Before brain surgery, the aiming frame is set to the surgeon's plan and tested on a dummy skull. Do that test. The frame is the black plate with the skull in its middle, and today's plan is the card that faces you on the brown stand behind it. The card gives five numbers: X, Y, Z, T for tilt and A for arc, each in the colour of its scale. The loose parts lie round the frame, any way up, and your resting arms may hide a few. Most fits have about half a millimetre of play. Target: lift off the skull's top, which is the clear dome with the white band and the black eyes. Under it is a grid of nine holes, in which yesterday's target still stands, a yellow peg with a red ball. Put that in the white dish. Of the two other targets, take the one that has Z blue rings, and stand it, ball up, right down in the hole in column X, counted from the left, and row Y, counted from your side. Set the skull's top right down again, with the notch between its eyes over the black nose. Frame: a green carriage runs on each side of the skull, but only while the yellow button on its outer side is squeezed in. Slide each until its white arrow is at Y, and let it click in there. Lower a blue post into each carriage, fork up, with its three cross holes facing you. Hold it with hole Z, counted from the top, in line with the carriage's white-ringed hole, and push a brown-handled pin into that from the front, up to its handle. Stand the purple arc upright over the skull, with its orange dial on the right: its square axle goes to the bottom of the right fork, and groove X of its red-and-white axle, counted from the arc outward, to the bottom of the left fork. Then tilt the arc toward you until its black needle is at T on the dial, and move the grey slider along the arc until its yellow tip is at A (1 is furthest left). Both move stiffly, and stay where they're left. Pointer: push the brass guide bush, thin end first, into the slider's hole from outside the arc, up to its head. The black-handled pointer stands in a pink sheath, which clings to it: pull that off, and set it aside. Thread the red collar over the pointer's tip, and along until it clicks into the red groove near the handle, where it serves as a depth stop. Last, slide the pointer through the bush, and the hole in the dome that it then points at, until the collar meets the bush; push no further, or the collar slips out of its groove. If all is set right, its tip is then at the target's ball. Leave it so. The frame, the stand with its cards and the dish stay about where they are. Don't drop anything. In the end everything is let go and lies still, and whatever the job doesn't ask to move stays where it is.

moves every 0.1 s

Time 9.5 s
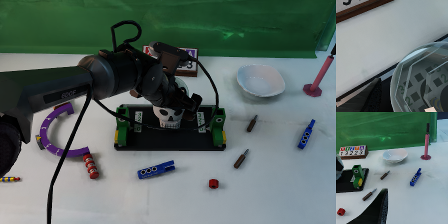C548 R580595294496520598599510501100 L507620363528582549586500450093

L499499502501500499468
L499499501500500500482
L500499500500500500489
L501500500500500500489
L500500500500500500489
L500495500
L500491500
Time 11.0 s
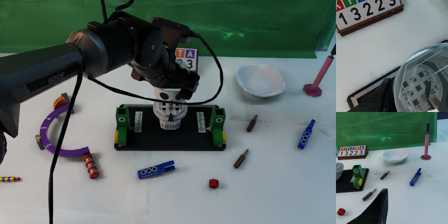C548 R580595294496520598599510501100 L506607364527583548587501450080

L501484499
L501486500
L501486500
L501486500
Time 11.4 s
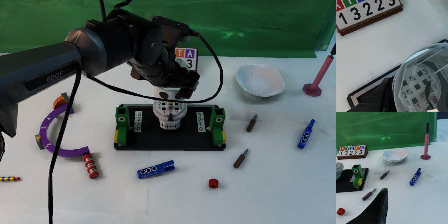C548 R580595294496520598599510501100 L506606363527583548587500450080

L501487500
L501491501
L501495501
hold
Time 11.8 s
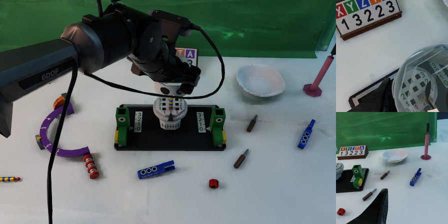C548 R580595294496520598599510501100 L506603364529582549587500450080

hold
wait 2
R495492503500498501500 L497496507501499500490
R490484507501495502500 L495491514502498499490
R484473513502493503460 L488495526504495498490
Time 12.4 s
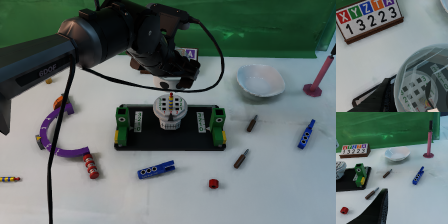C548 R579594295493522597599512504093 L505600366529581552587500451080

R481463518504491503460 L483504535504493498490
R480461520504491503460 L481512537503493498490
R479463524504492503460 L479520536502493499490
R478466527504492503473 L478524533502493500490
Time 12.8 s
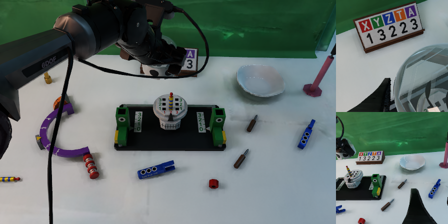C548 R572585302483520596598515514032 L499602377526578556591500458080

R477466529504493504490 L477527532501493500490
R484474520504495503500 L485520522501495500490
R484477522503496503500 L484523518500495500490
R480480526502496503500 L481527517499495500490
